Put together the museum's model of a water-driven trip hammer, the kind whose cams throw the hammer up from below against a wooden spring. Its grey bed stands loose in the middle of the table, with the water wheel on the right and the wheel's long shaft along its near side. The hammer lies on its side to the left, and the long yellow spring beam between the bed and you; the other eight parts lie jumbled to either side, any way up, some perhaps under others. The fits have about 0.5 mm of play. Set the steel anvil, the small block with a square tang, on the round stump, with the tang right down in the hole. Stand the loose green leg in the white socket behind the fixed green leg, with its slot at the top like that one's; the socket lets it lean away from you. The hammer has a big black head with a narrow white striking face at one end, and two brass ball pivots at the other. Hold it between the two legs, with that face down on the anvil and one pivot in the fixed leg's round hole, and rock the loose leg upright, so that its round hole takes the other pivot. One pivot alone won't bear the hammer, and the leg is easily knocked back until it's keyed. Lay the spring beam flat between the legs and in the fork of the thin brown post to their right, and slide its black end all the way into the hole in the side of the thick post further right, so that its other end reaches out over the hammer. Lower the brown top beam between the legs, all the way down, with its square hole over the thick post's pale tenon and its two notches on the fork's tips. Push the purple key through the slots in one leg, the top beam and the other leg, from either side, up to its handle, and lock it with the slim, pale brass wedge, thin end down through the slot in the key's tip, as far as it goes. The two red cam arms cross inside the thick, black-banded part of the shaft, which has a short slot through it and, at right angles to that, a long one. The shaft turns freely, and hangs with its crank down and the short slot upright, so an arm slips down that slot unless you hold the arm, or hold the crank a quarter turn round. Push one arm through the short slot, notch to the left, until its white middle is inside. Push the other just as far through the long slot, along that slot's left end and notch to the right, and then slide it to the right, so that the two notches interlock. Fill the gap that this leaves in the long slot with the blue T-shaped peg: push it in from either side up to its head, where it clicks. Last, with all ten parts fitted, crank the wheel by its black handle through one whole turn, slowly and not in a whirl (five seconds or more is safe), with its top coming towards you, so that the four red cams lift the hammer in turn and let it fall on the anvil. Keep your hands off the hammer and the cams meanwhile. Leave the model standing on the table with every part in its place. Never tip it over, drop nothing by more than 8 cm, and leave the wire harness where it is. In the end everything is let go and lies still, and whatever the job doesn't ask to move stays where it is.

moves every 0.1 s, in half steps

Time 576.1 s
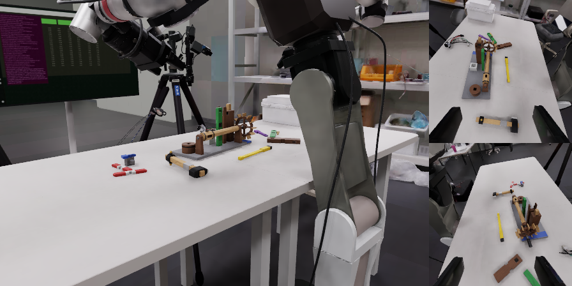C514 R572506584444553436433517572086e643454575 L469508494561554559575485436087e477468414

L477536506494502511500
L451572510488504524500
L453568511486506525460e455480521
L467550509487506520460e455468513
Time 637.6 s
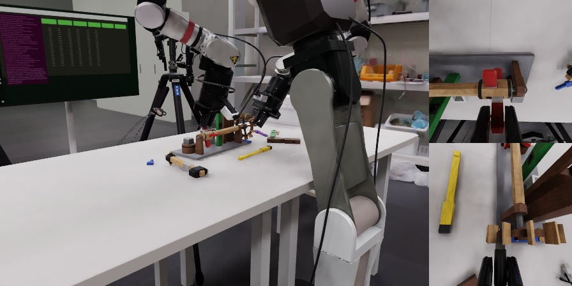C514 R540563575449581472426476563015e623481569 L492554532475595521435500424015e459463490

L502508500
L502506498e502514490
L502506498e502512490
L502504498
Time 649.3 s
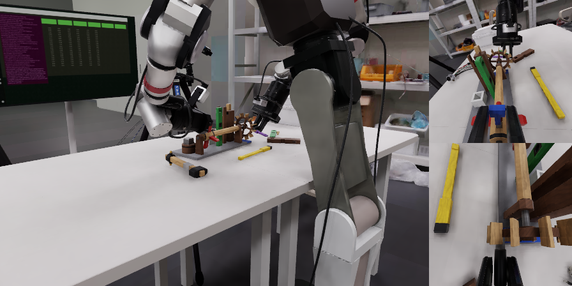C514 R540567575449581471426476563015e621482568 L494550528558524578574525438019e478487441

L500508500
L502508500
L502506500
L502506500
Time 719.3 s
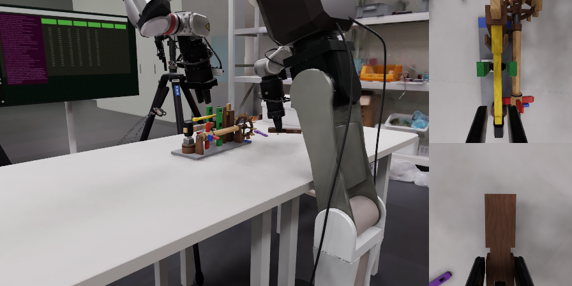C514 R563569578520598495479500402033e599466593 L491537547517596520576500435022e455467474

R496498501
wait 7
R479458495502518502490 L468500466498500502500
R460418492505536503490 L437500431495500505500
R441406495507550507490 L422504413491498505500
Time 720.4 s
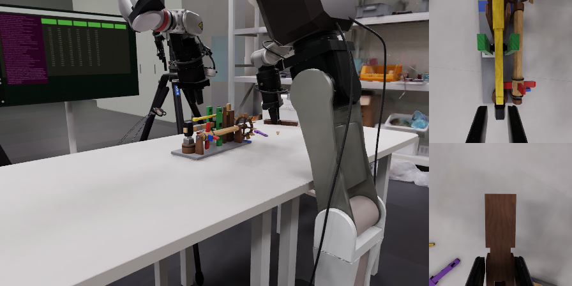C514 R557558576518598494460502408033e599463595 L482537538515597518576501435022e452464467

R438412493507560509490 L426502416491500505500
R438428491505564509490 L426502416493500507500
R440442493505564507490 L426502416493500507500
R440454491503564506490e475486508 L430504418493500505500
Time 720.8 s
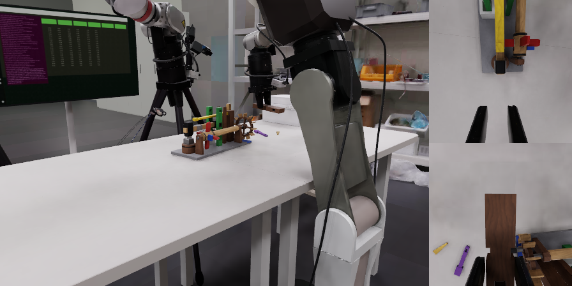C514 R545544574510599492422502437033e597460596 L467537521510599512576501435022e448456454

R438460490501564506490e471484509 L431502424493498505500
R442468493501566506490 L460502454
R442474493499566506490 L490502485
R444478493497566505490
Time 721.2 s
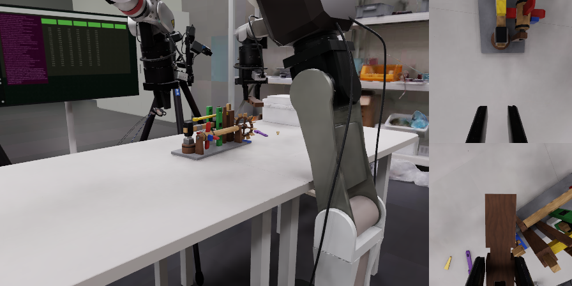C514 R533538572501599489402499482033e592459597 L460537513508599510576500435022e447451448

R442482491497566505490e470496501
R442486491494566503490e466494501
R440490493494564503490
R438492491492566503490
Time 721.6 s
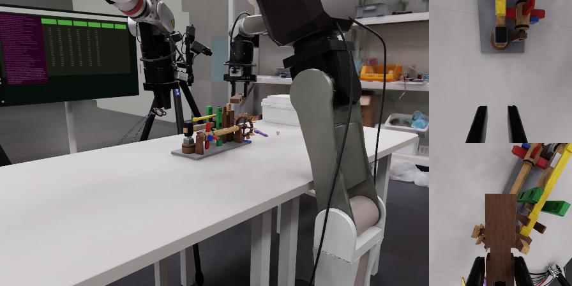C514 R521535570493599486405498532033e586460596 L460537513508599510576500435022e447451448

R436494490490566504490
R440502491490556502490
R446508492492546501490e462504492
R469518497496524501490e475496498
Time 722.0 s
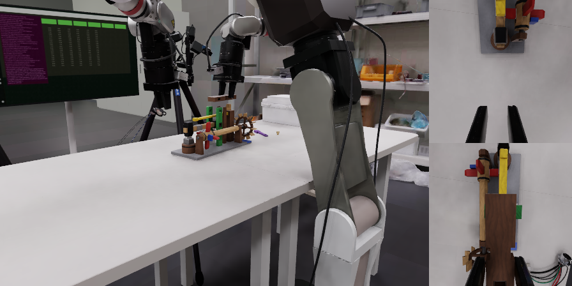C514 R510536568486598484423500564033e580463594 L460537513508599510576500435022e447451448

R490524502
R502520502
R502508500
R502504500
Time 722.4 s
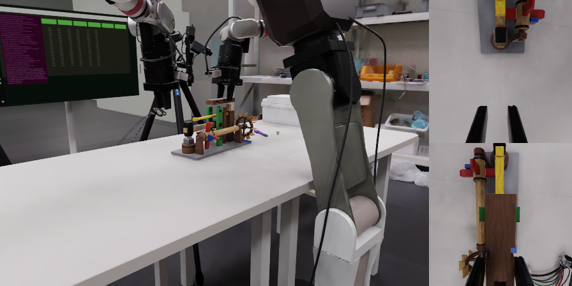C514 R509538568486598484424500565033e578463593 L460537513508599510576500435022e447451448

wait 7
R500502500
R500504500
R502504500
R502504500
R500506500
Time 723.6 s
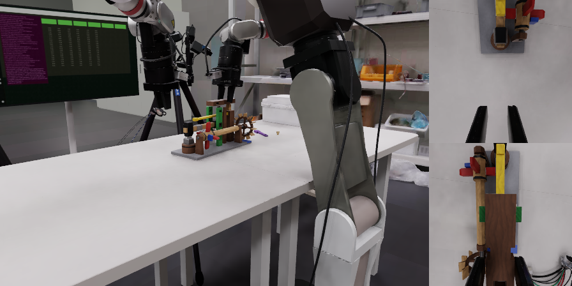C514 R510539568486598484424500565033e579463593 L460537513508599510576500435022e447451448

R500506500
R500504500e497490505
R500504500e495490505
R499504504
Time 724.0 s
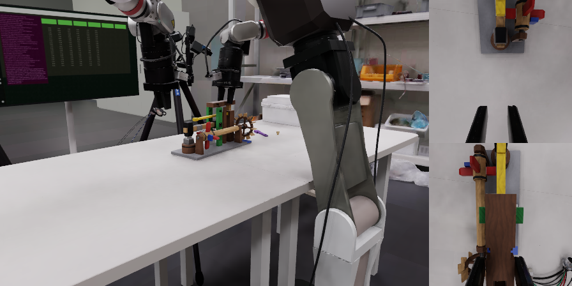C514 R510540568486598484424500565033e578463593 L460537513508599510576500435022e447451448

R498504502
R498502500
R500504500
R500504500
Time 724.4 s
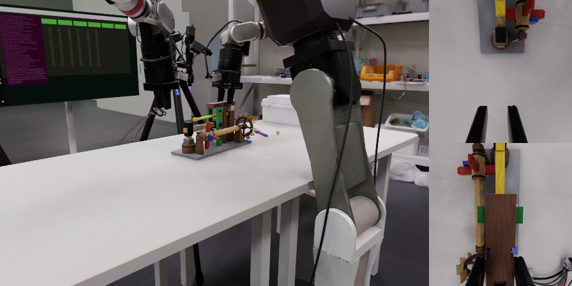C514 R510541568486598484424500565033e578463593 L460537513508599510576500435022e447451448

R500506500
R500506500
R500506500
R500504500
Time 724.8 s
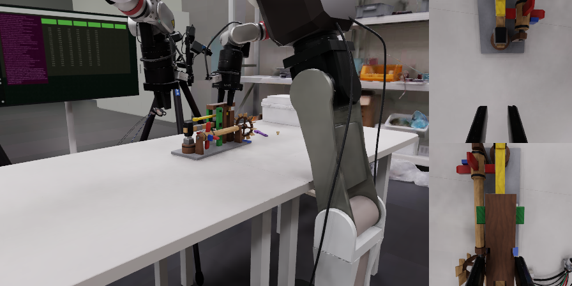C514 R510542568486598484424500565033e578463593 L460537513508599510576500435022e447451448

hold
R500504500
R500506500
R500506500
R500506500
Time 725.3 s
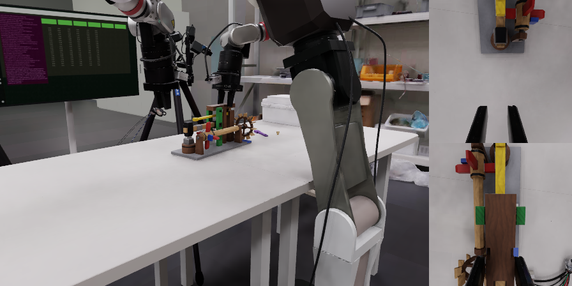C514 R510543568486598484424500565033e578464593 L460537513508599510576500435022e447451448

R500506500
R500506500
hold
R500504500
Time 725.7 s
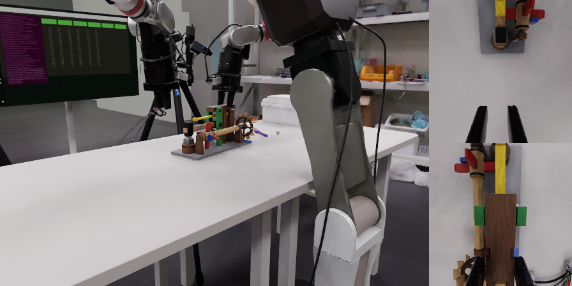C514 R510544568486598484424500565033e578464592 L460537513508599510576500435022e447451448

R500504500
R500506500
R500506500
R500506500
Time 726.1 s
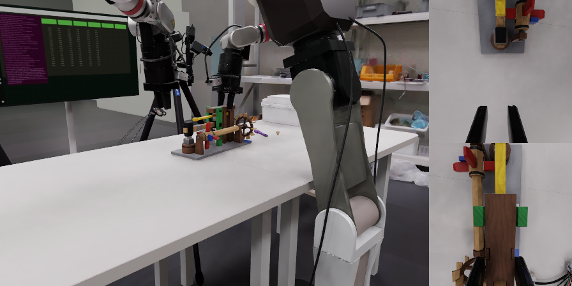C514 R510545568486598484424500565033e577465592 L460537513508599510576500435022e447451448

R500506500
hold
hold
hold
R500500500
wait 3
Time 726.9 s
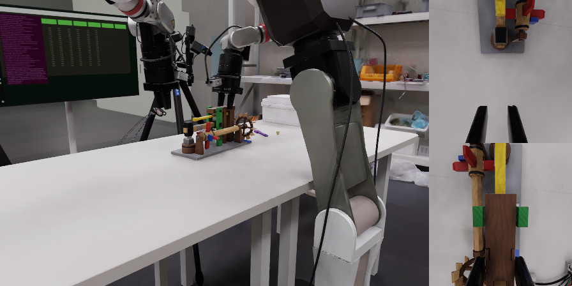C514 R510546568486598484424500565033e577465592 L460537513508599510576500435022e447451448

R500500500500500500514
R500500500500500500510
R500500500500500500507
hold
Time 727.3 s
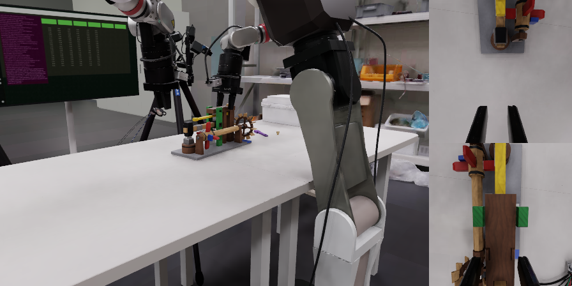C514 R510546568486598484424500565043e578464592 L460537513508599510576500435022e447451448

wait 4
R503472504
R505446507
R512434524498486514500
R520440537494472527500
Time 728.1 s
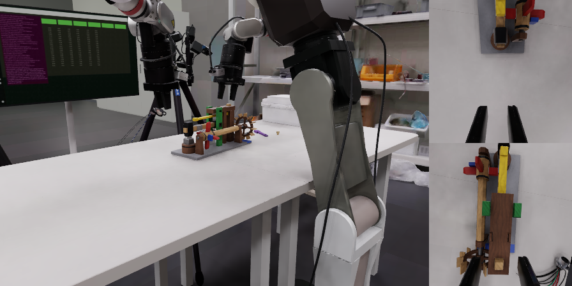C514 R511536571481596481419496559043e584460596 L460537513508599510576500435022e447451448

R545466568498464529500
R560486588505460530500
R570504598512462524500
R568512597517464518500
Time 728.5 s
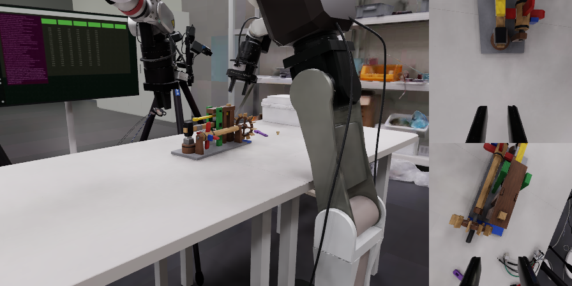C514 R523534588469592478408476531043e602452599 L460537513508599510576500435022e447451448

R567524595522464509500
R565530595527466504500
R563542591532468497500e523508492
R562552587535468492500e513516492
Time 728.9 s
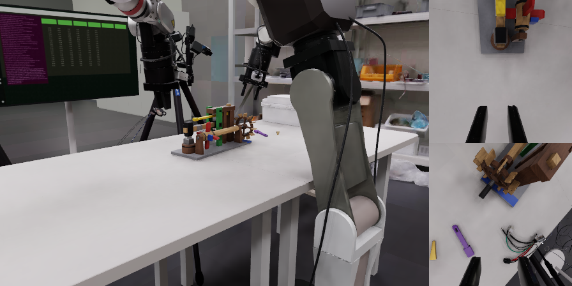C514 R536541608472595490404471499043e608451598 L460537513508599510576500435022e447451448

R554568575534468487500
R549578569535470480500
R539592553533474479500
R527598544531476479500
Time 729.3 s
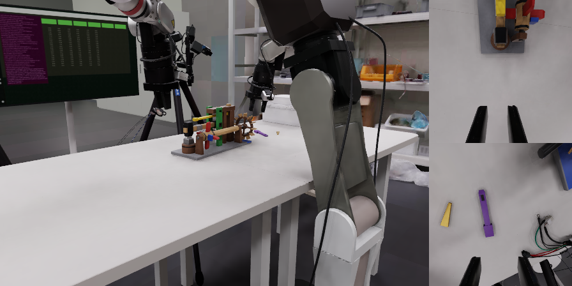C514 R546558621485598510404488474043e604458596 L460537513508599510576500435022e447451448

R516596524524482482500
R506584513518488485500
R501546504509494493500
R498512500
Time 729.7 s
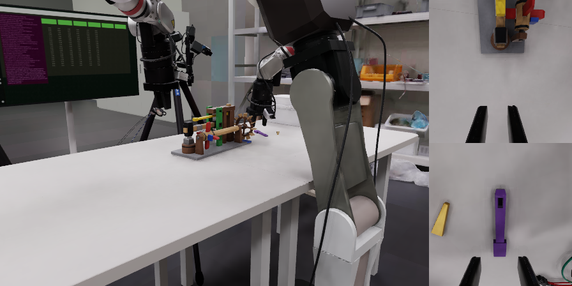C514 R548572623492598519406499466043e597467592 L460537513508599510576500435022e447451448

R497498505
R499498504
R496498503
hold
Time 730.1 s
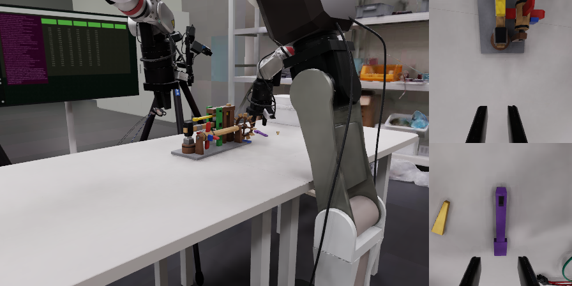C514 R548572624492598520406500466043e597467592 L460537513508599510576500435022e447451448

hold
hold
hold
R500510502500500500489
R498520502500502500489
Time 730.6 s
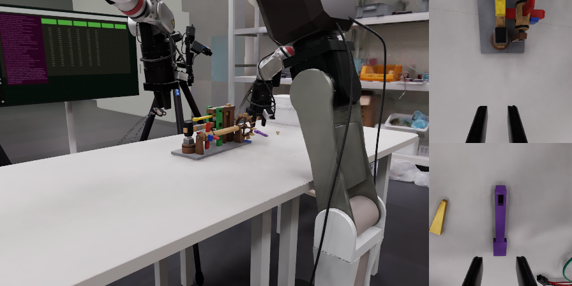C514 R547573624492598520406499466036e596468592 L460537513508599510576500435022e447451448

R500526500500502500494
R500528498
R504524499
R504518497
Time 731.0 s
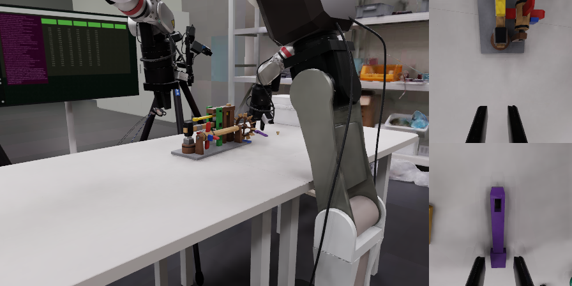C514 R547578624492598520406499466033e593471590 L460537513508599510576500435022e447451448

R504510497
R503506495
R504502497498500500476
R504502497498500500476
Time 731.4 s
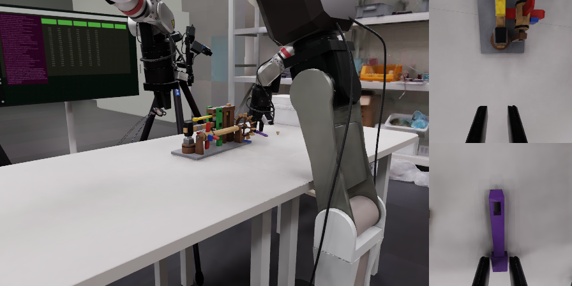C514 R547578624492598519406499466020e592472589 L460537513508599510576500435022e447451448

R504502501500500500487
R504502501500500500491
R504502499500500500491
R504502499500500498491
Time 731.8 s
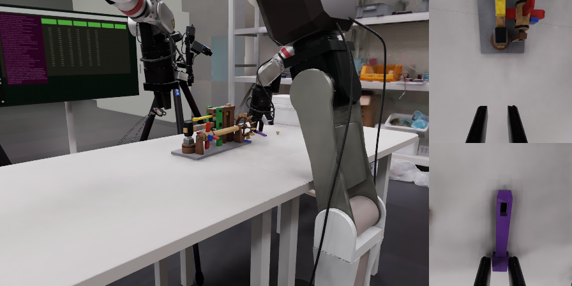C514 R547578624491598520406499466019e593471589 L460537513508599510576500435022e447451448

R504488499
R504476499
R500452500
R498434500
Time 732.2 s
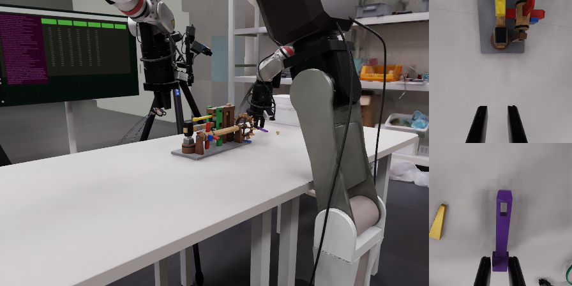C514 R548572624493598519406500467019e596468592 L460537513508599510576500435022e447451448

R496454503
R494484503
hold
hold
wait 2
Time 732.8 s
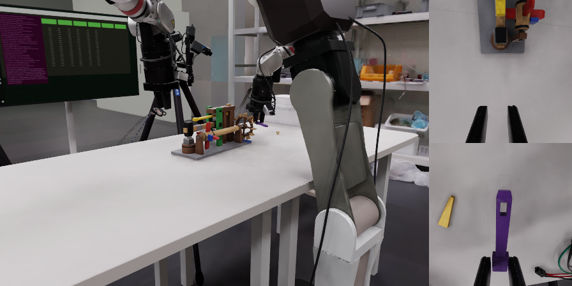C514 R548568624492598520406500466019e597465593 L460537513508599510576500435022e447451448

hold
R457482497496496499490
R418468495493490497490
R393460486492486499490
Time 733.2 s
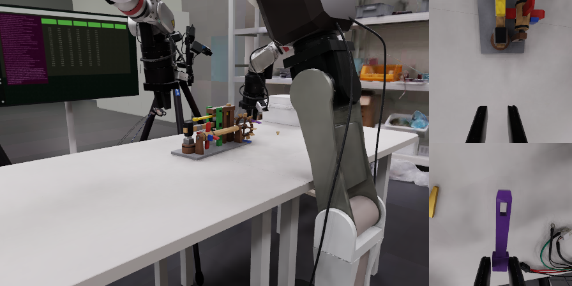C514 R537564623494599516408500462019e590465594 L460537513508599510576500435022e447451448

R400462481491486497490
R400462471491486497490
R401462465491484497490
R406466458493482497490
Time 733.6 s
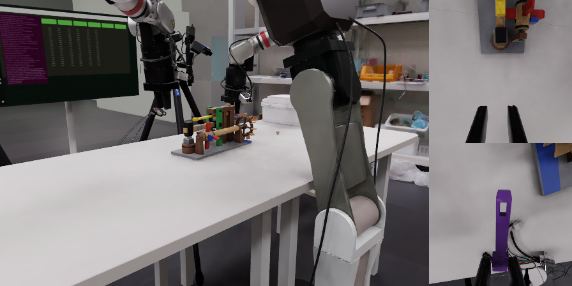C514 R518557616495599509413500451019e575464592 L460537513508599510576500435022e447451448

R408466456496482499490
R411468447498480500490
R412470443500478500490
R416474440502478502490
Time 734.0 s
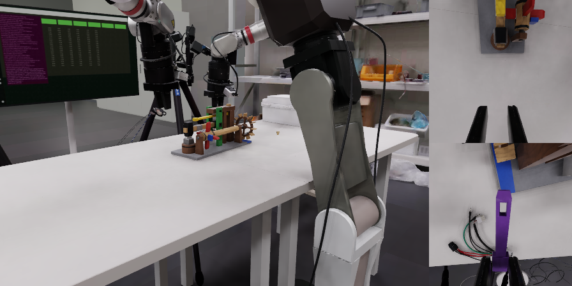C514 R500551605494600507421499439019e561462587 L460537513508599510576500435022e447451448

R417474438505480503490
R421478433507480503490
R422478431507480505490
R424482429507480509490
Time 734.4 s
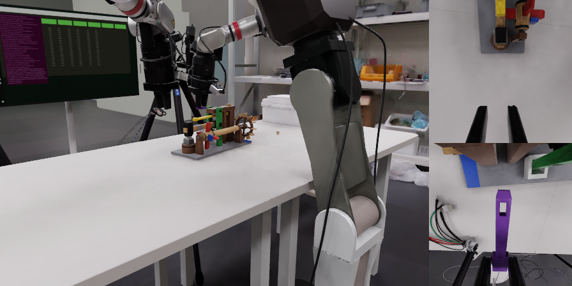C514 R483546591490599510430500428019e550461580 L460537513508599510576500435022e447451448

R426486429510482511490
R445492436507486509490
R463494445505490507490
R492498465505494503490
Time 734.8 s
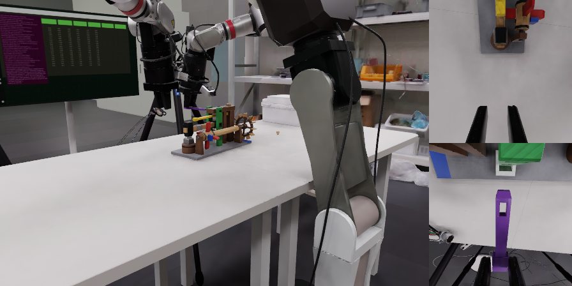C514 R474545579483598514437500422019e545461574 L460537513508599510576500435022e447451448

R508498474
R513502492
R508504499
R504502499
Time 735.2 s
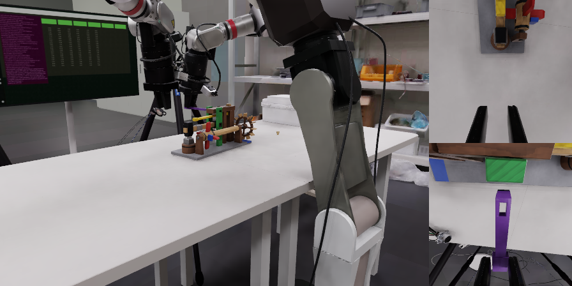C514 R475544577483597514438500422019e546461575 L460537513508599510576500435022e447451448

hold
hold
R502504502
hold
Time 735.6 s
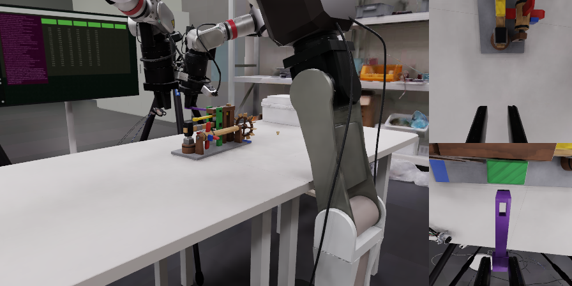C514 R475545577483597514438500422019e546461576 L460537513508599510576500435022e447451448

hold
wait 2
R502500498
R503498495500502500490
R503498495
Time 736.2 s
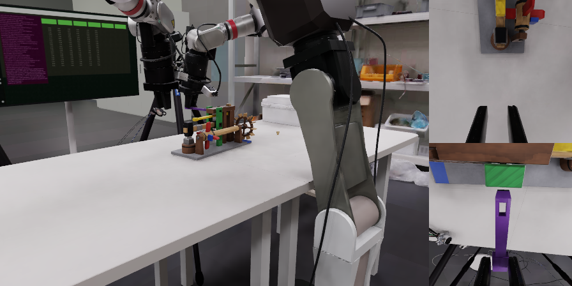C514 R475545577483597514437500422019e546461576 L460537513508599510576500435022e447451448

hold
R504500499
R506500497
R506500497
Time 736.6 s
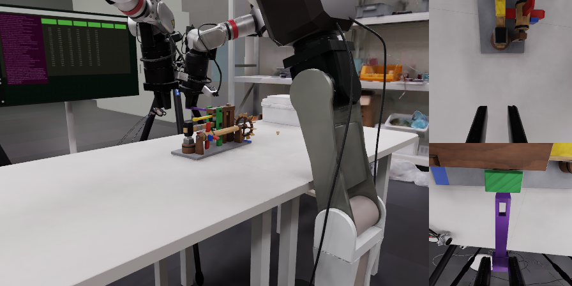C514 R476545576483597514437500422019e547462576 L460537513508599510576500435022e447451448

R506500497
R504500497
R504500497
R504500497
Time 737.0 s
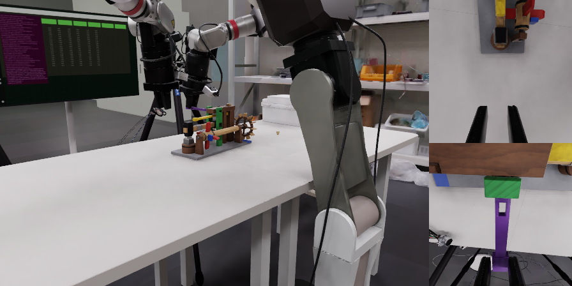C514 R476545576483597514437500422019e547462577 L460537513508599510576500435022e447451448

R506500497
R506500497
R506500497
R506500497
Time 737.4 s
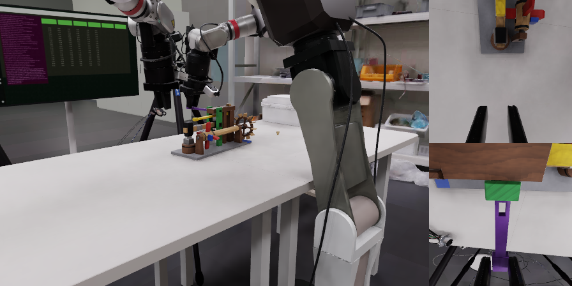C514 R477544575483597514437500422019e548462577 L460537513508599510576500435022e447451448

R508500497
R507500495
R505502495
R506500497
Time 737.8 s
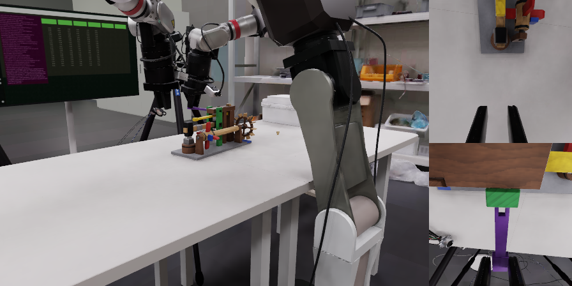C514 R478544574483597514437500422019e549462578 L460537513508599510576500435022e447451448

R506500497
R506500497
R504500497
R504500497
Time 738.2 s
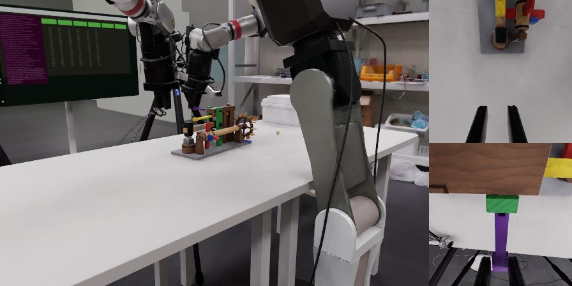C514 R479544574483597514437500422019e549462578 L460537513508599510576500435022e447451448

R506500497
R506500497
R506500497
R506500497
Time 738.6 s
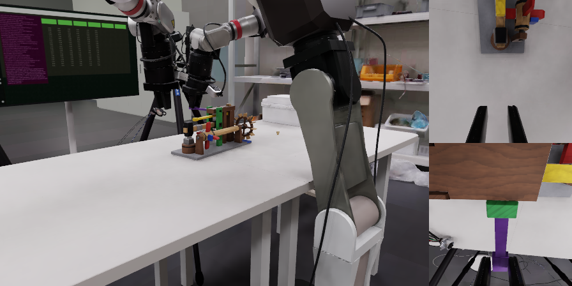C514 R480544573483597514437500422019e550462579 L460537513508599510576500435022e447451448

R506500497
R506500497
R504500497
R504500497
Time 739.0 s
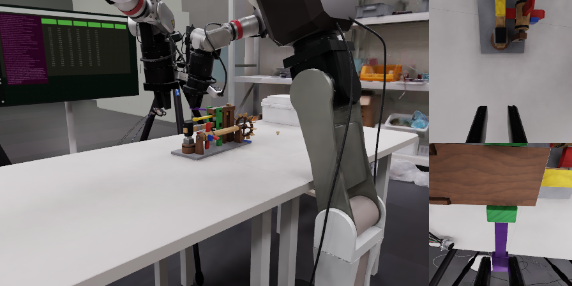C514 R480544572483597514437500422019e550462579 L460537513508599510576500435022e447451448

R506500497
R506500497
R506500497
R506500497
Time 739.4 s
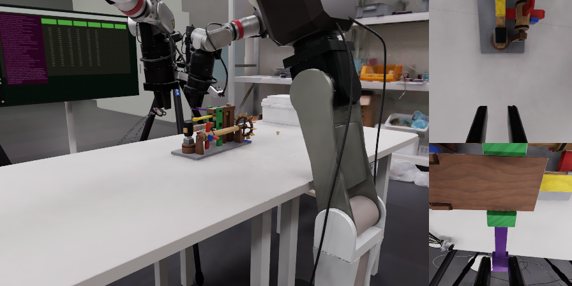C514 R481544572483597514437500422019e551462579 L460537513508599510576500435022e447451448

R506500497
R506500497
R506500497
R506500497
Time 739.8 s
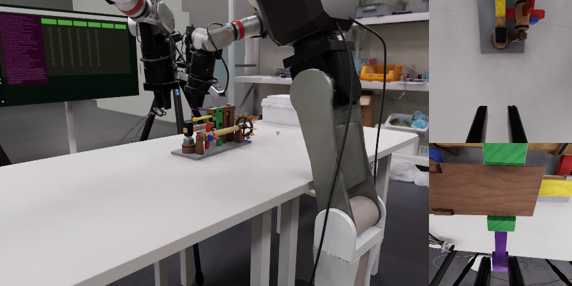C514 R482544571483597514437500422019e551462580 L460537513508599510576500435022e447451448

R504500497
R504500497
R506500497
R506500497
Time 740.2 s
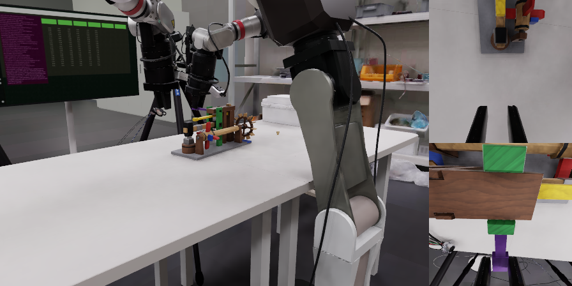C514 R483544570483597514437500422019e552462580 L460537513508599510576500435022e447451448

R506500497e499490504
R506500497e497490505
R504500497
R504500497
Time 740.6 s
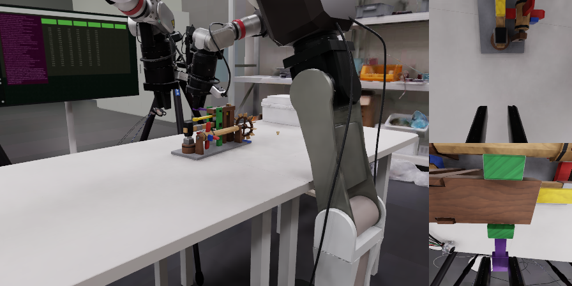C514 R483545570483597514437500422019e552461581 L460537513508599510576500435022e447451448

R506500497
R505500495
R506500497
R506500497
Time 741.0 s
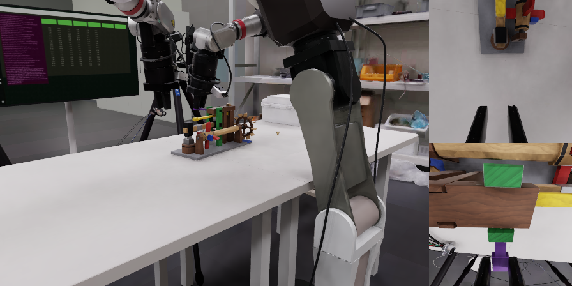C514 R484545569483597514437500422019e552461581 L460537513508599510576500435022e447451448

R506500497
R506500497
R506500497
R506500497
